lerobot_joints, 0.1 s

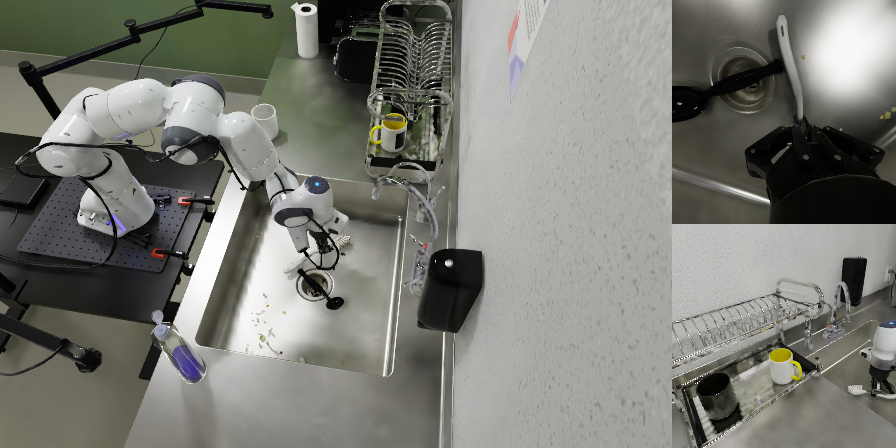R joints -2 61 7 -105 -24 165 -8, 573 79 -137, 1 1 -100, -52 86 0, 10. Camera 751 -725 1194, -9 56 -82, 99 16 0
{"j1.pos": -2.1, "j2.pos": 60.8, "j3.pos": 7.0, "j4.pos": -105.3, "j5.pos": -23.9, "j6.pos": 164.9, "j7.pos": -8.0, "grip.pos": 12}

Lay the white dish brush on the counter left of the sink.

{"j1.pos": -0.3, "j2.pos": 48.5, "j3.pos": 8.4, "j4.pos": -115.4, "j5.pos": -22.2, "j6.pos": 162.2, "j7.pos": -3.5, "grip.pos": 0}
